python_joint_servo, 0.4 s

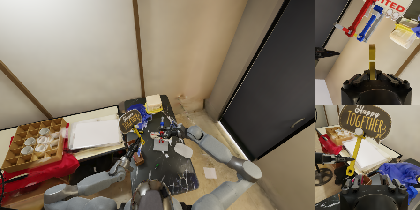R joints 19 32 -55 105 71 -29 -28, 520 -31 432, 32 80 -50, 94 -35 4, 46. L joints 38 -20 43 -125 97 40 18, 504 118 379, 89 -45 7, 41 72 -56, 14. Camera -47 -12 1398, 66 -1 -75, -1 -100 1
right.servo_j([0.338, 0.564, -0.963, 1.828, 1.242, -0.502, -0.495])
right.gripper.move(0.046)
left.servo_j([0.667, -0.351, 0.742, -2.178, 1.692, 0.690, 0.306])
left.gripper.move(0.014)

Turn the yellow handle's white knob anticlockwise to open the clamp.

right.servo_j([0.319, 0.581, -0.940, 1.948, 1.379, -0.470, -0.265])
left.servo_j([0.801, -0.452, 0.642, -2.098, 1.971, 0.703, 0.413])
left.gripper.move(0.000)
